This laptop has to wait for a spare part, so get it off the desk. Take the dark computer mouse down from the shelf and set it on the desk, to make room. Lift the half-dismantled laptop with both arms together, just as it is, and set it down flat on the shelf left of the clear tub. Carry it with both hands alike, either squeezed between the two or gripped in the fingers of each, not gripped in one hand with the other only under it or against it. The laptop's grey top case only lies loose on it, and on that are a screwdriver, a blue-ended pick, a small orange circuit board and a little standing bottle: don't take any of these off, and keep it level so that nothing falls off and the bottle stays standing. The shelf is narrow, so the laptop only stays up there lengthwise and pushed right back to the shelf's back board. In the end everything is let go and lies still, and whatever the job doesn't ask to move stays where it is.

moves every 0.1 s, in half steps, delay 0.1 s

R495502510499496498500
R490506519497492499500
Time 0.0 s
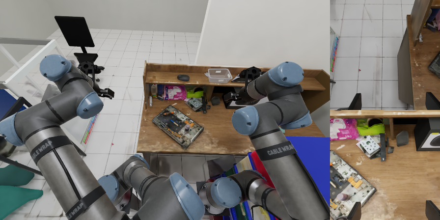C552 R590630370503589546600498498087 L423630370500589546600499500088

R477512547496482495500
R464518571493472492500
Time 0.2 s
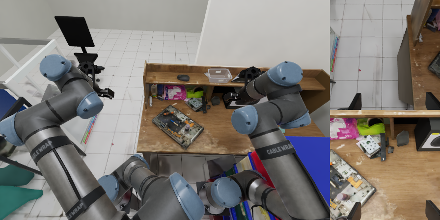C552 R590630371503589546600497500087 L423630370500589546600499500088

R445528607490460489500
R430536636486448486500
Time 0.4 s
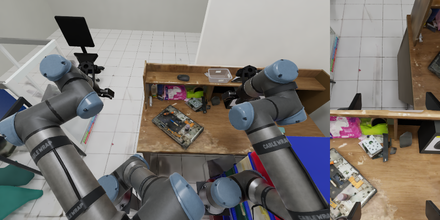C552 R587631376501590544600495507087 L423630370500589546600499500088

R420544659483438483500
R412548674482432481500
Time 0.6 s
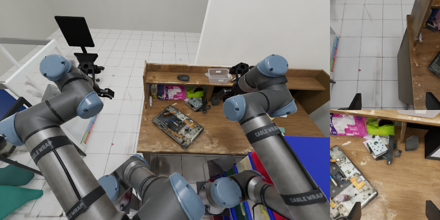C552 R584633382500591542599493515087 L423630370500589546600499500088

R407552683480430480500
R405554688480428480500
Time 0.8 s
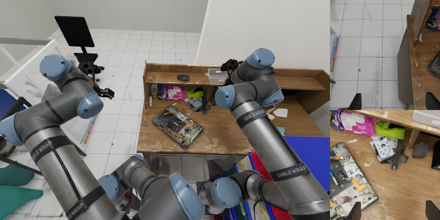C552 R578636395498593537594489532087 L423630370500589546600499500088

R403554689480428480500
R403556691480426480500
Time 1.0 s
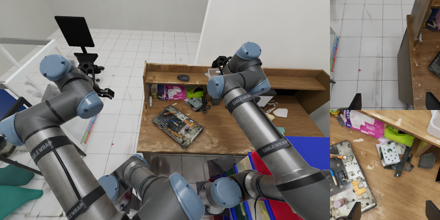C552 R573639403497594534589488543087 L423630370500589546600499500088

R403556689480426480495
R403556689480426480495
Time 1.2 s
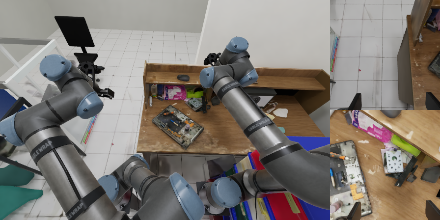C552 R566643417496596528579486560087 L423630370500589546600499500088

R403556689480426480494
R403558691480426480490
